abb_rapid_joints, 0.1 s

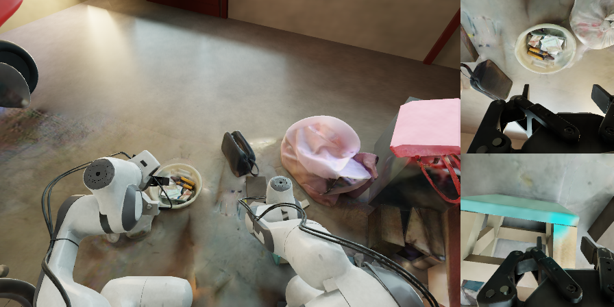R joints -20 -26 46 -164 18 142 68, 338 -162 139, 4 -11 -99, 88 47 -1, 59. L joints 3 -64 9 -161 2 127 6, 349 322 405, 51 -2 -86, 0 100 -2, 88. Camera -114 45 1134, 65 0 -76, 4 -100 3
T_ROB_R: MoveAbsJ [-20.2,-26.2,45.5,-163.6,17.9,142.1,68.1], vmax, fine, tool0;
T_ROB_R: g_MoveTo 58.7;
T_ROB_L: MoveAbsJ [2.7,-64.1,8.9,-160.7,2.3,127.1,6.3], vmax, fine, tool0;
T_ROB_L: g_MoveTo 87.6;

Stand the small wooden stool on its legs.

T_ROB_R: MoveAbsJ [-20.6,-26.0,46.3,-163.9,16.9,143.0,68.7], vmax, fine, tool0;
T_ROB_R: g_MoveTo 18.3;
